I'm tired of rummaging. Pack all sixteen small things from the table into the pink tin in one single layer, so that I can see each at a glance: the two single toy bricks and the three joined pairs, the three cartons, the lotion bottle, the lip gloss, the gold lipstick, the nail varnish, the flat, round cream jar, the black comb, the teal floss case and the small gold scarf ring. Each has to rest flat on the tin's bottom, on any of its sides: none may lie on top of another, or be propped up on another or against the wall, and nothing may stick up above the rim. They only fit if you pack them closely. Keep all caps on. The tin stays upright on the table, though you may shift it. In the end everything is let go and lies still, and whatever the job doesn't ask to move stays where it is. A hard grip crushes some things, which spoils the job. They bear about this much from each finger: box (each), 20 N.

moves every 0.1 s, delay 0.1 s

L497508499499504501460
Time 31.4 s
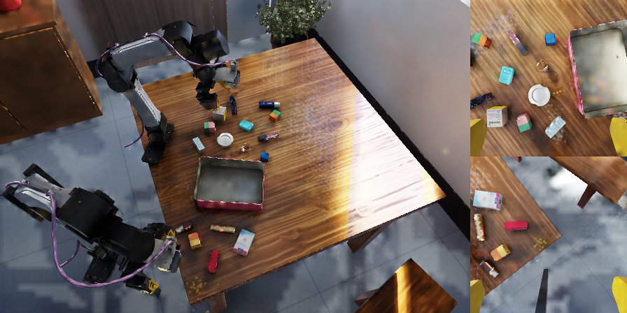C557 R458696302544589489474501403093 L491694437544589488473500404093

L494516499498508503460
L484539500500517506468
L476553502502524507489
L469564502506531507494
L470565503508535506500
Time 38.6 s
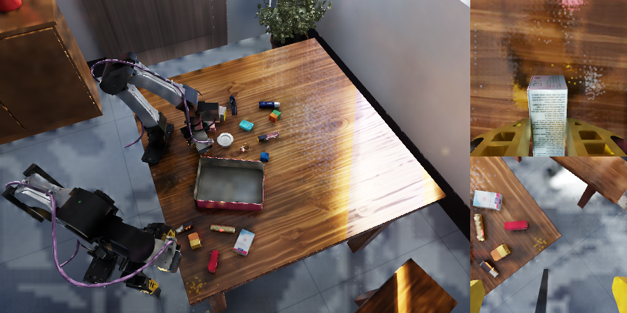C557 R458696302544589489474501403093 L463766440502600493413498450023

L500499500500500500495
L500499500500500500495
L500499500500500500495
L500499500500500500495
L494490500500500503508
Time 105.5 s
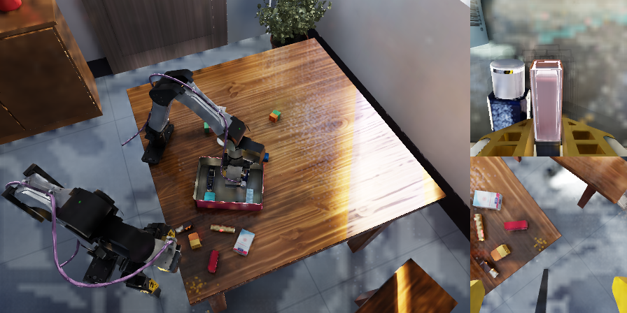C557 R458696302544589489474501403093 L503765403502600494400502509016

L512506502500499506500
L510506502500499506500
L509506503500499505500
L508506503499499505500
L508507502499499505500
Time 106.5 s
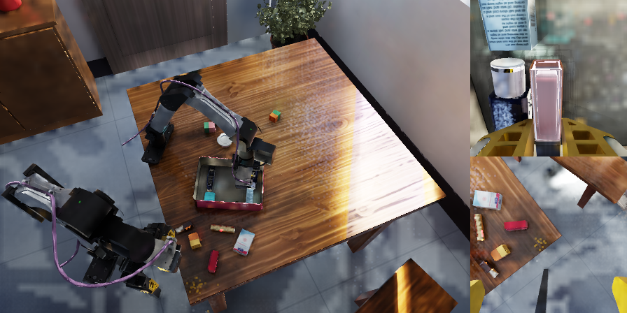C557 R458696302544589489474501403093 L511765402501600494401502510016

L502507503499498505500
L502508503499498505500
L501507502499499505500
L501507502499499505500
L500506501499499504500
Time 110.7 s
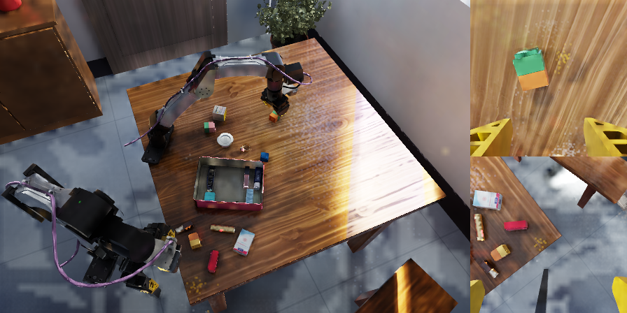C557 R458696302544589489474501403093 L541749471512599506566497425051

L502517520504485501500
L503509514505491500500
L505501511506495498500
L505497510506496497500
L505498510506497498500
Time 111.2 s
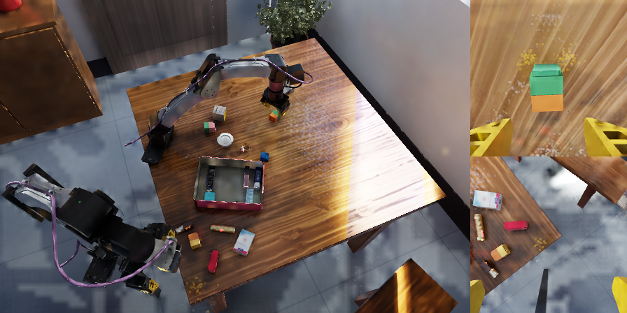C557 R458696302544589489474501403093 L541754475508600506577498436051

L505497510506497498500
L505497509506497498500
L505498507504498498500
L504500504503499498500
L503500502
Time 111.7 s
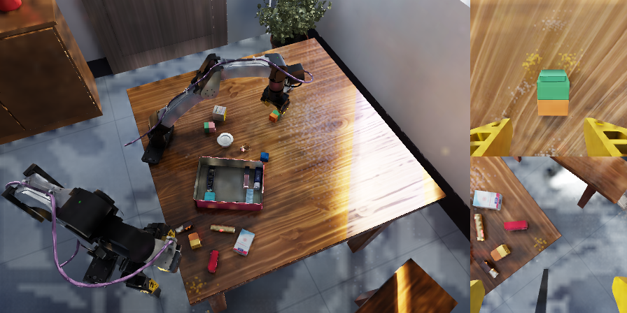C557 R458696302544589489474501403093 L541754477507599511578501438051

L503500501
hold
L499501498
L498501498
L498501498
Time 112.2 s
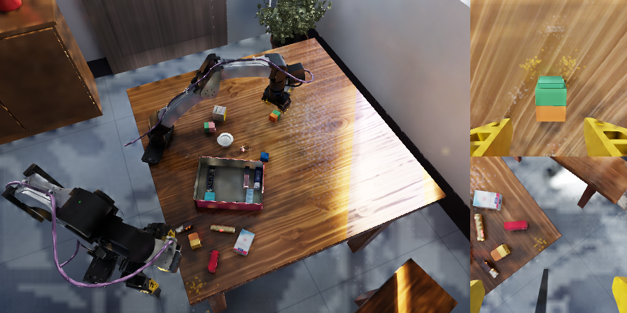C557 R458696302544589489474501403093 L542753478509599512579500438051

L498501498
L499499499
L499499499
L499499499
L499499499
L500498499
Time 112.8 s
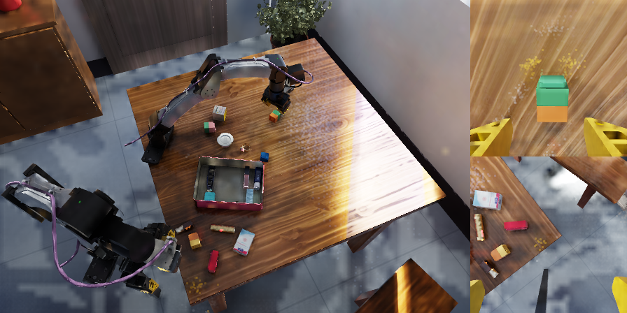C557 R458696302544589489474501403093 L541754478508599512579501438051

L500497499
L500497499
L500497499
L500498499
L503502499500501498500
L506507499500501497500
L507511498500501497500
L510510498500501495500
L510510498500502495500
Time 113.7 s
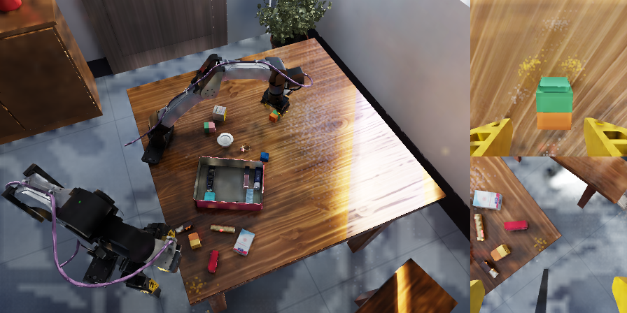C557 R458696302544589489474501403093 L541758478508599512579501438051

L509508499500502496500
L509504499500501496500
L507503498500501497500
L503505497
L500507496499501500500
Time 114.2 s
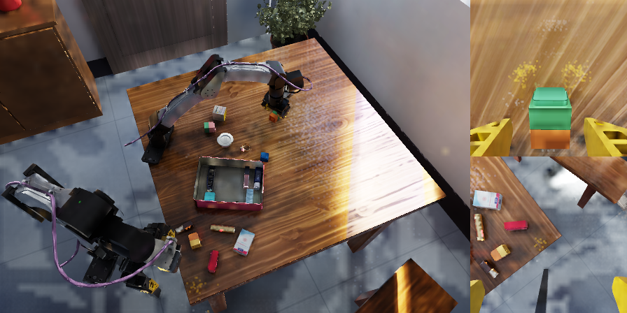C557 R458696302544589489474501403093 L542762478509599512579500438051

L500506496
L502502497
L503500497
L504497497
L505495497
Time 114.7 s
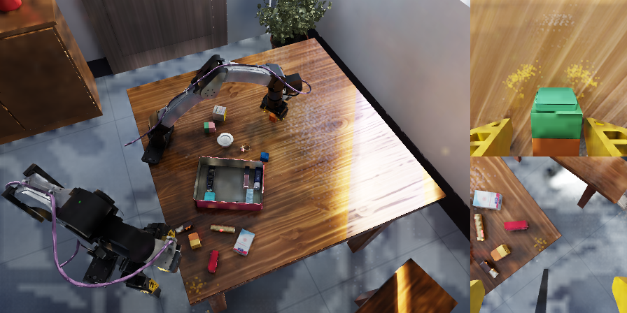C557 R458696302544589489474501403093 L541766478507599512579502438051

L504495497
L504496497
L504496497
L503496497
L502496497
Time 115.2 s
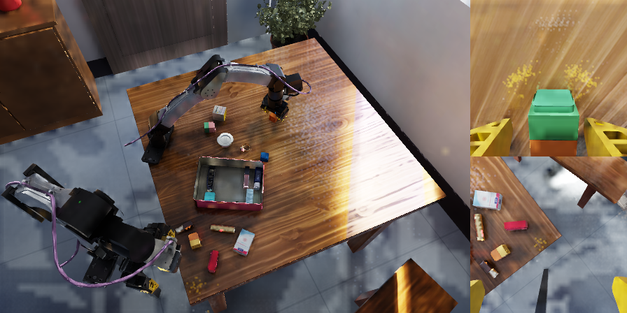C557 R458696302544589489474501403093 L541765478508599512579501438051

L502496498
L501496499
L501497500
L501497500
hold
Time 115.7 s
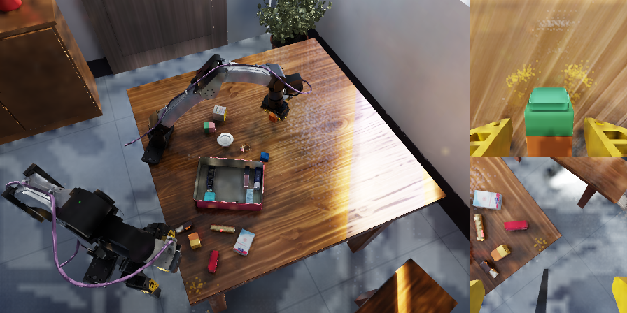C557 R458696302544589489474501403093 L542765477509599512578500438051

hold
hold
L500499501500501500474
L500499501500501501474
L500499501500501501486
hold
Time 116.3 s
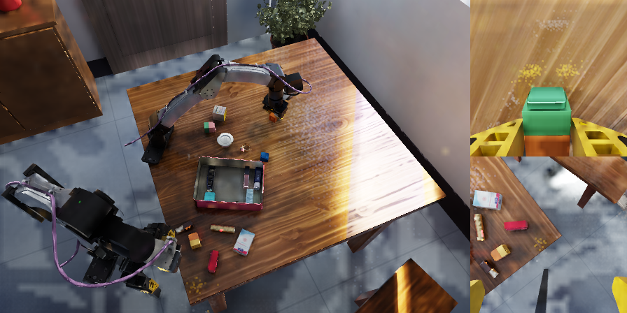C557 R458696302544589489474501403093 L542764477510599512578500438031

hold
L498504500
L493497499499500503506
L487489497499500505500
L483467496498500506500
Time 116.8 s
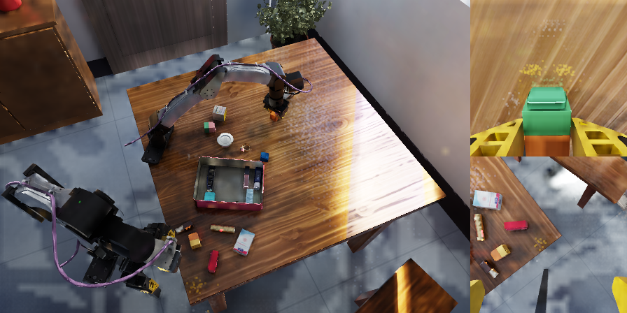C557 R458696302544589489474501403093 L543763477511599512578499437031

L480447495498500506500
L483437490499506501500
L483440484500513499500
L478459469500529499500
L481476457501543498500
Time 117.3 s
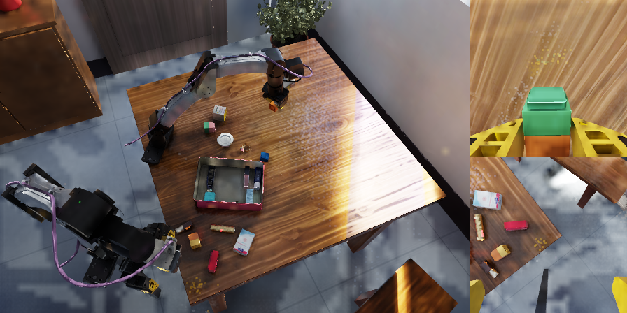C557 R458696302544589489474501403093 L540744476513598512573498432031

L475495446500555500500
L478503444500561498500
L479505445500564497500
L479503447500565496500
L480500447500565496500
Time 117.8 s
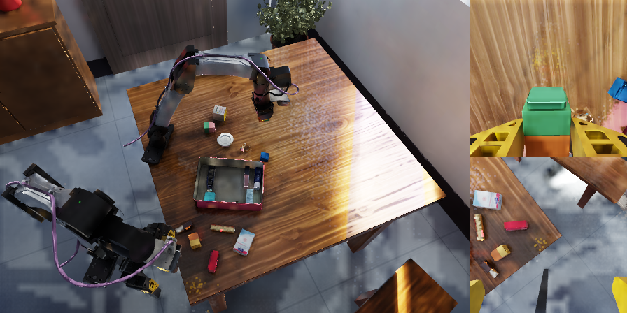C557 R458696302544589489474501403093 L526740455512599501515499401031

L478501446499565496500
L475503446499566497500
L472504446499566498500
L471504446498566498500
L471504446498565499500
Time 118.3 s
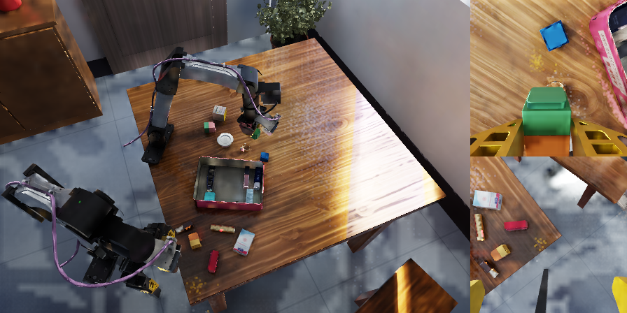C557 R458696302544589489474501403093 L517740434509599490438498421031

L469505447498565499500
L468505448498565500500
L469509454498556500500
L472512460499548501500
L475519473499531502500
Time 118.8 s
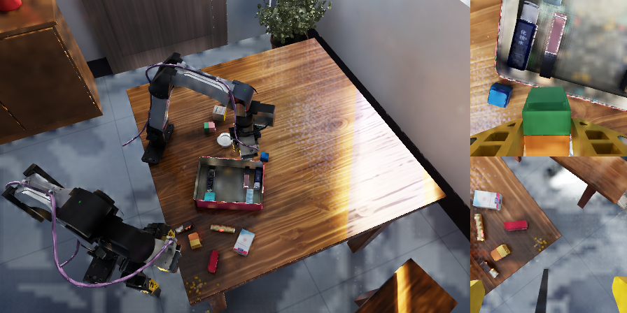C557 R458696302544589489474501403093 L509740413503599485401501488031

L479524481499518503500
L485520490499508503500
L493512494498503501500
L498506495
L497505496
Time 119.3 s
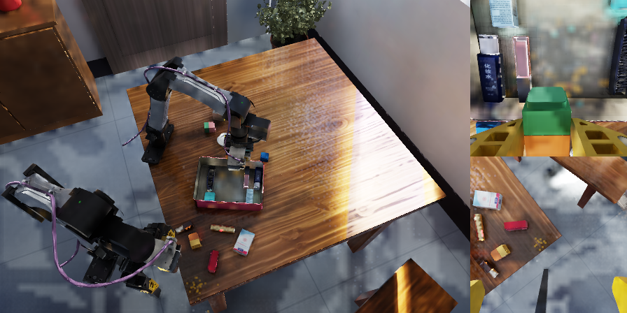C557 R458696302544589489474501403093 L503745407498599486400499509031

L496506497
L495506497
L496504498
L498501498
L499499498
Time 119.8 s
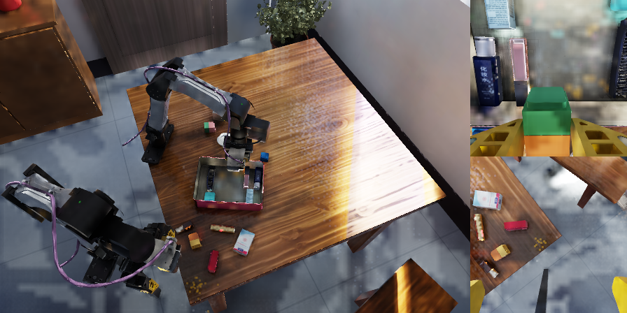C557 R458696302544589489474501403093 L503747407497599485400498509031

hold
hold
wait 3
L502507500
L505514500500500499500
L505523500
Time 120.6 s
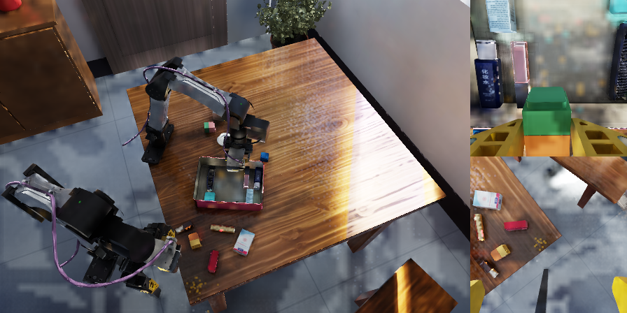C557 R458696302544589489474501403093 L503747406497599484400499509031

L506530501500499498500
L506531501
L506530501501499499500
L507529501
L506532501
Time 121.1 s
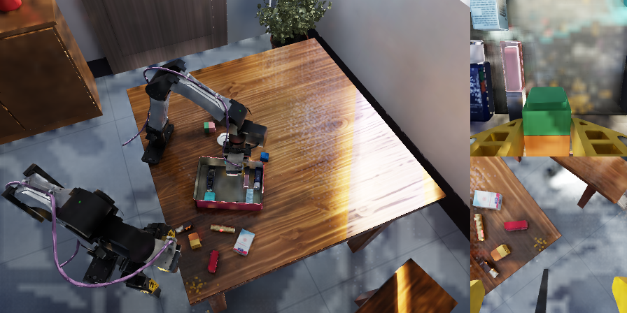C557 R458696302544589489474501403093 L502755407500599483400501509031

L502531503502499503500
L501528504502499504500
L500520503502499504500
L500516503502499503500
L503513504502499503500
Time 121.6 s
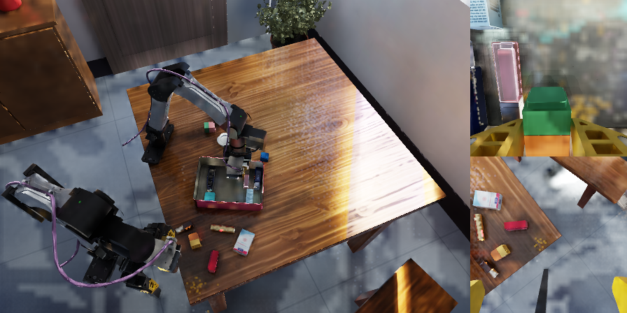C557 R458696302544589489474501403093 L503760406500598483400501509031

L506511505502498503500
L511511505502499503500
L515509503502499503500
L517507503502499503500
L515506504502499503500
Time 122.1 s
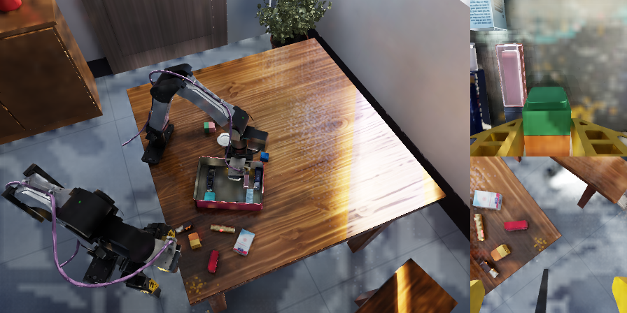C557 R458696302544589489474501403093 L505761406500598483400502510031

L511507506502499504500
L508508507503499505500
L507509507503498506500
L505509507503498506500
L504510507503499506500
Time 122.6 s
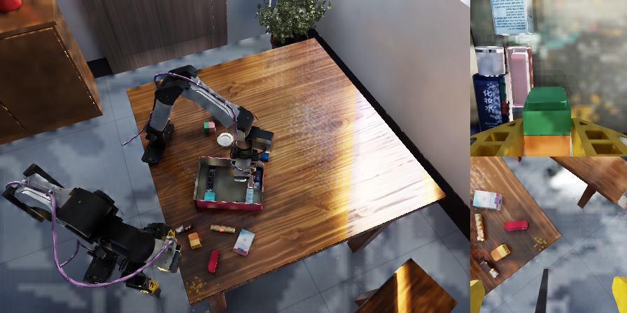C557 R458696302544589489474501403093 L510760404502598482401503510031

L502510508503499506500
L501510508503498506500
L500509508503498505500
L500509508503498505500
L500509508502498505500
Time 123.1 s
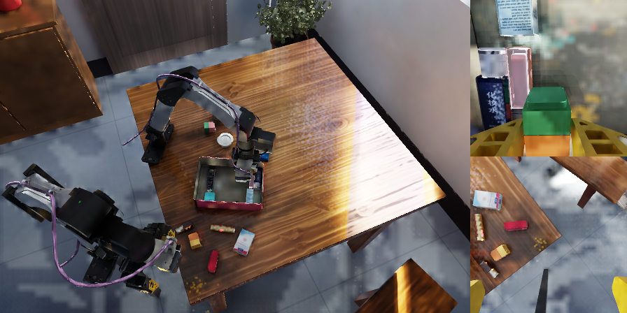C557 R458696302544589489474501403093 L511761404501598482401503511031

L500509508502498505500
L499508507502498505500
L498504505502499503500
L498501502
hold
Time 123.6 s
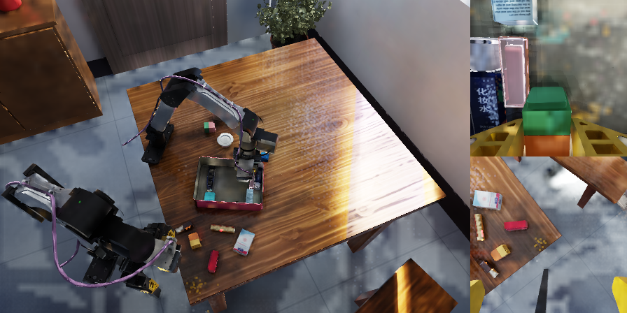C557 R458696302544589489474501403093 L511763406497599484400499509031

hold
hold
hold
L501500501501500500514
L501500500501500500507
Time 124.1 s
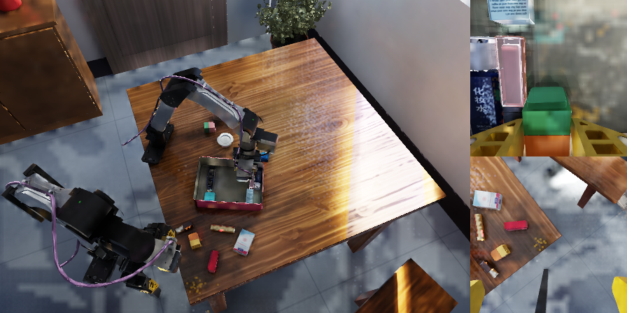C557 R458696302544589489474501403093 L510763406497599484400498509033

hold
hold
L499502501
L499502501
hold
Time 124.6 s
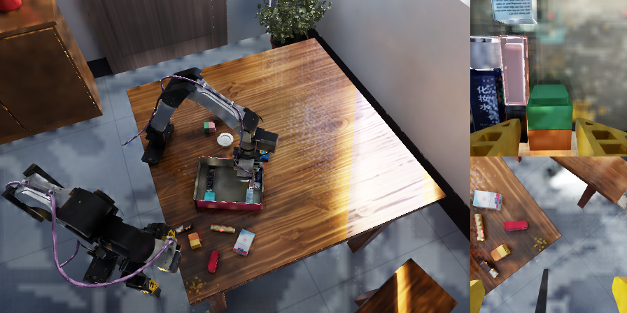C557 R458696302544589489474501403093 L511763406497599484400498509038

L495492501500500502500
L492483502501500503500
L494465506502500503500
L498450510503501503500
L516454526505502500506
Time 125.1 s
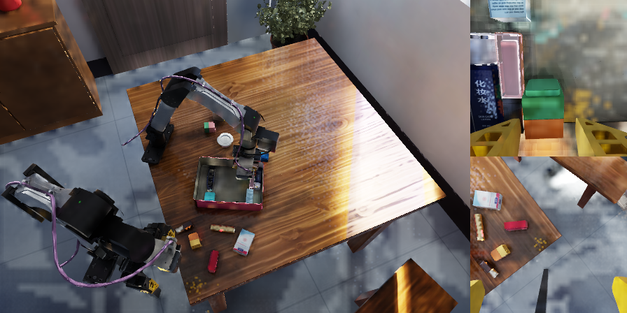C557 R458696302544589489474501403093 L510759407494599486401495509038

L530466543507504499506
L537487553508504500500
L537504554509506502500
L524517538506506503500
L515522524503506501500
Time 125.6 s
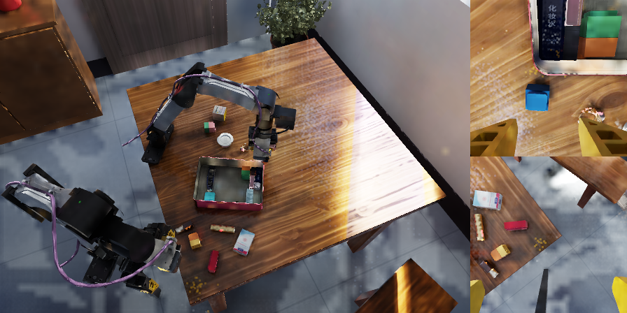C557 R458696302544589489474501403093 L526749421498600493400499509043

L505515511501505501500
L504508505500504499500
L504505503
L504504502
L504503503
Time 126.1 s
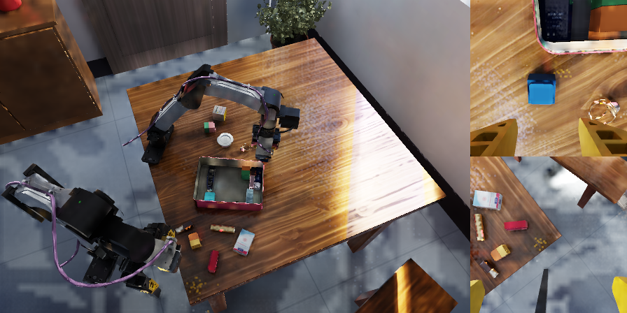C557 R458696302544589489474501403093 L528752425496600494401497513043

L504503503
L504503502
L503503502
L501503501
hold
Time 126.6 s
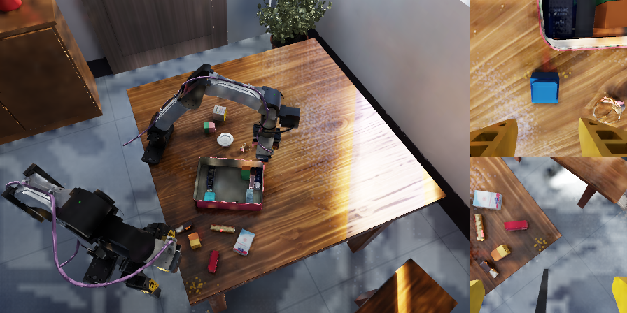C557 R458696302544589489474501403093 L529753426497600494401498514043

hold
hold
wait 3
L501498499500493500500
L501498499500487500500
L502498497500470499500
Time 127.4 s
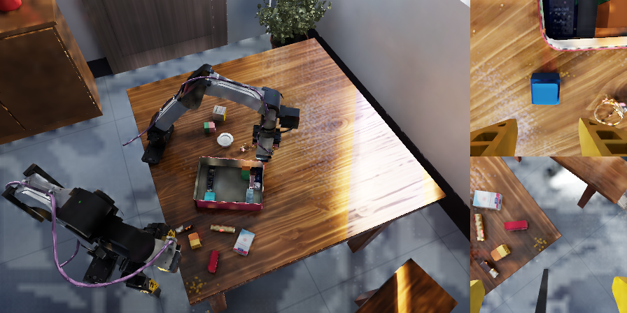C557 R458696302544589489474501403093 L529754426497600494401498513043

L503498496500455499500
L503498495500443499500
L504494495500436498500
L504493495500433497500
L504491495500431496500
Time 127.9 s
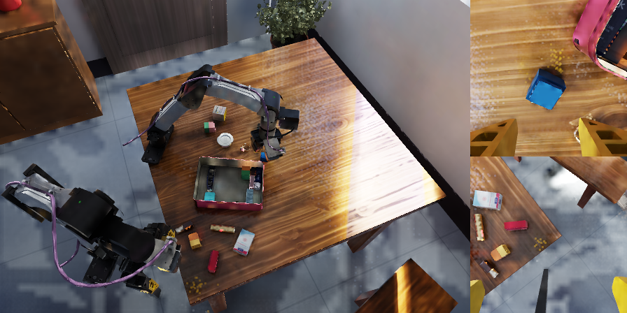C557 R458696302544589489474501403093 L529756426498600495408496460043

L504488494500431496500
L505484492500432495500
L506482491500444494500
L505483492500456494500
L505482493500472494500
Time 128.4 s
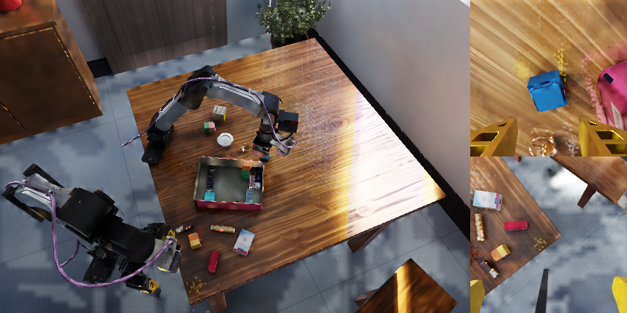C557 R458696302544589489474501403093 L528758426499600497460497408043

L505482494500483494500
L504482494500490494500
L504482494500494494500
L504482494500497494500
L504482494500498494500
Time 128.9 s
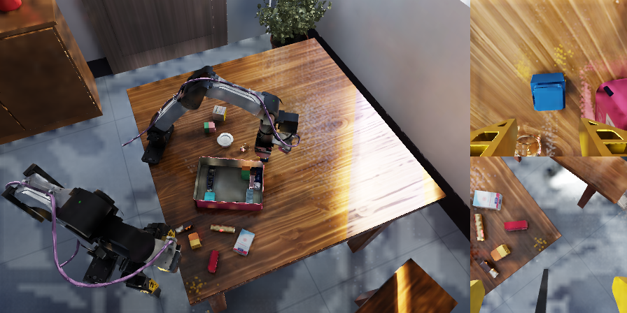C557 R458696302544589489474501403093 L528758426500600498478498403043

L504484495500499495500
L504490497500499496500
L503497499
hold
hold
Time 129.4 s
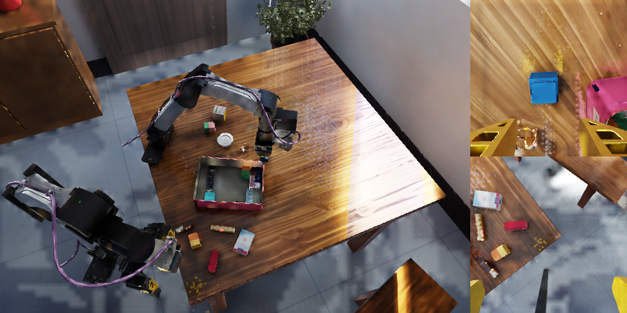C557 R458696302544589489474501403093 L529753425504600498479499402043

hold
L500501501499507501500
L500501502499514501500
L500502503499531501500
L500502502499546501500
L500502501498559501500
L500501502498566502500
